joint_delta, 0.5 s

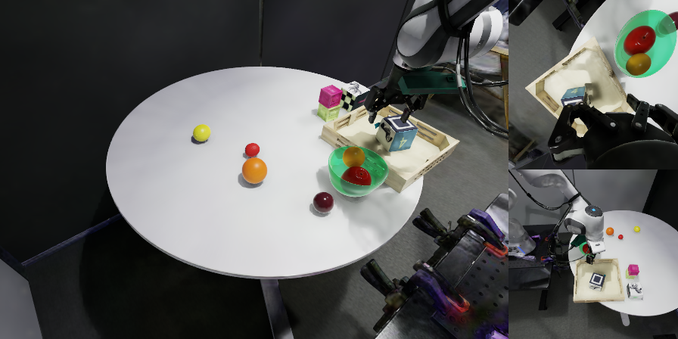R joints -18 16 -2 -132 2 148 13, 501 -184 139, 2 0 -100, 56 83 1, 88. Camera 215 512 603, 55 -45 -70, -62 -78 1

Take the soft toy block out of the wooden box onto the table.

R430581500598501473344500
